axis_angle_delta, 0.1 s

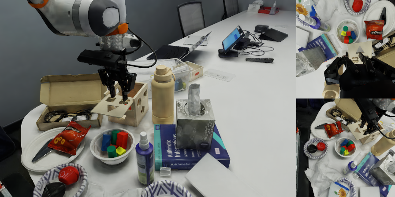R 465 119 196, -5 -2 -100, -18 98 -1, 48. Camera 69 -349 558, 65 55 -53, 63 -78 -4

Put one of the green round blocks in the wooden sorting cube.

position: -3.8 -1.8 -2.3; rotation: 0.02 0.42 0.91 9.3; gripper: 4.8
